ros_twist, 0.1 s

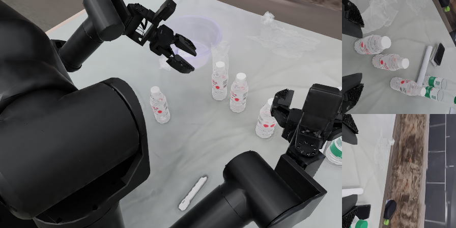R 484 -329 289, 93 27 -25, 28 -96 2, 82. L 462 40 218, 42 -60 -68, -82 -57 0, 63. Camera 16 -397 776, 34 50 -80, 69 -71 -15

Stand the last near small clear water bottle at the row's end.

right_twist: {linear: {x: 0.000, y: 0.000, z: 0.000}, angular: {x: 0.00, y: 0.00, z: 0.00}}
right_gripper: {position: 0.082}
left_twist: {linear: {x: -0.256, y: 0.114, z: 0.004}, angular: {x: -0.01, y: -0.04, z: 0.35}}
left_gripper: {position: 0.062}
